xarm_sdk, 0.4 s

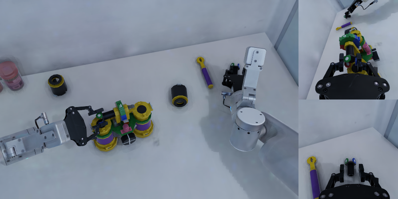R 683 -369 45, 87 -35 -36, -37 -93 1, 30. L 566 37 128, 30 -93 -22, -85 -15 -50, 25. Camera 205 -3 744, 53 -12 -84, -21 -98 0
right.set_servo_cartesian([682.5, -368.9, 44.6, 178.8, -69.1, -20.9])
right.set_gripper_position(367)
left.set_servo_cartesian([566.3, 37.0, 128.4, -113.8, -56.5, -142.1])
left.set_gripper_position(300)

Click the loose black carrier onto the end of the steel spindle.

right.set_servo_cartesian([690.3, -371.6, 32.6, 179.0, -69.1, -20.9])
right.set_gripper_position(382)
left.set_servo_cartesian([566.3, 37.1, 128.4, -113.8, -56.6, -142.1])
left.set_gripper_position(0)
